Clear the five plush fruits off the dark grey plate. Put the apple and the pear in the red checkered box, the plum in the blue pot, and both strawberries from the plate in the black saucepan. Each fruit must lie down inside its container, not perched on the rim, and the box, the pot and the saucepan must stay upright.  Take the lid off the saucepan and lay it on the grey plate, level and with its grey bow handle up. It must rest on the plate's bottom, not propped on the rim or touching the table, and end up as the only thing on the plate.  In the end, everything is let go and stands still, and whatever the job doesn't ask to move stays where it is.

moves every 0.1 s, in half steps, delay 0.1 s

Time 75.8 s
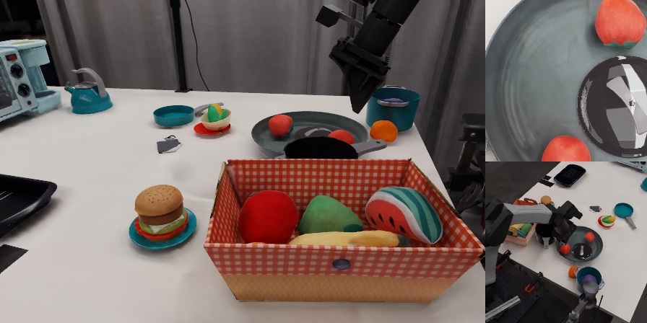C529 R555554392458590514540504592031

R516490488506528500500
R514490493508526502500
R515490491508524502500
R513490491506522502500
R508488492506520502500
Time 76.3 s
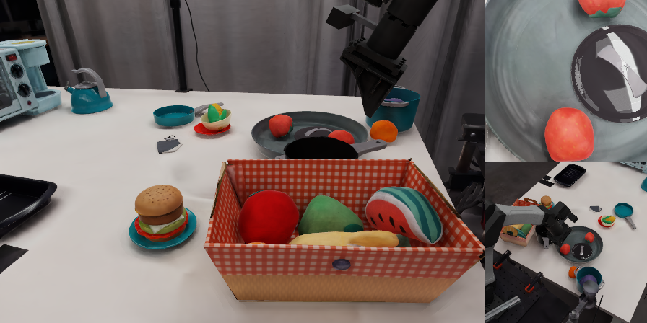C529 R559554388462590521552502585031

R508490494506520502500
R512492493506518502500
R512492495506516502500
R506492500506512502500
R501490502506508502500
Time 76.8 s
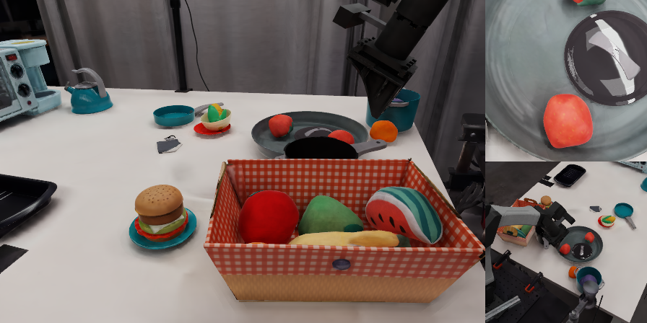C529 R561553385464590525559501581031

R499492504506506502500
R499492504504504501500
R499492502504504501500
R499492502504504501500
R499492502
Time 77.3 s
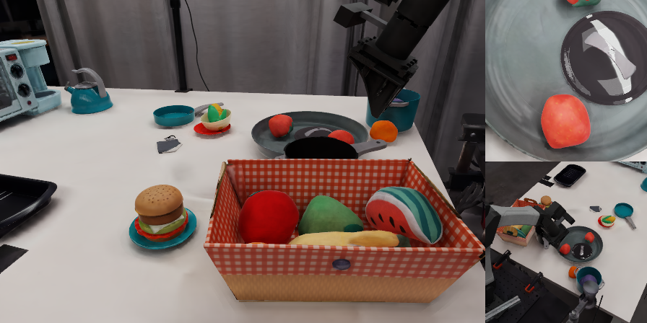C529 R561553386464589527561501580031

R499494502
hold
hold
hold
hold
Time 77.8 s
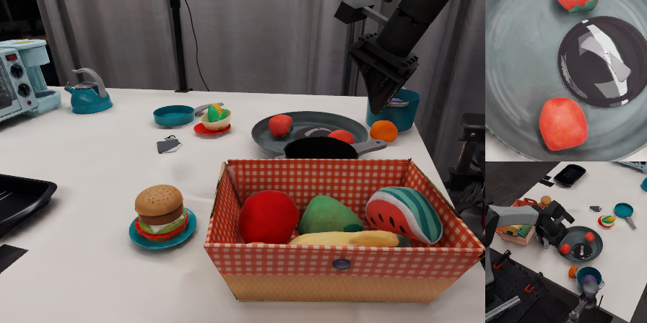C529 R561552386464589528561500579031

R487508509500500500536
R474514520500500500536
R453526535501498502523
R435538549
R438550548501498502500
